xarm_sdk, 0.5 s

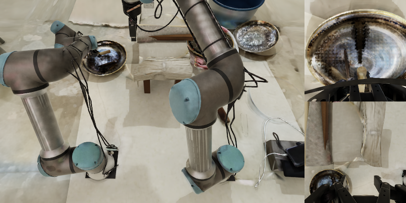R 510 123 421, -1 4 -100, -100 -4 0, 69. L 707 412 91, 19 -49 -85, 93 38 -1, 21. Camera -175 19 986, 50 2 -87, 2 -100 -1
right.set_servo_cartesian([510.4, 122.9, 420.6, 179.8, 2.1, -87.7])
right.set_gripper_position(671)
left.set_servo_cartesian([707.1, 411.5, 91.2, -179.6, 31.8, 112.4])
left.set_gripper_position(202)

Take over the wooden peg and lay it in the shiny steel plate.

right.set_servo_cartesian([510.4, 122.9, 420.8, 179.8, 2.2, -87.6])
right.set_gripper_position(675)
left.set_servo_cartesian([710.1, 412.2, 67.3, -179.8, 31.8, 112.4])
left.set_gripper_position(3)
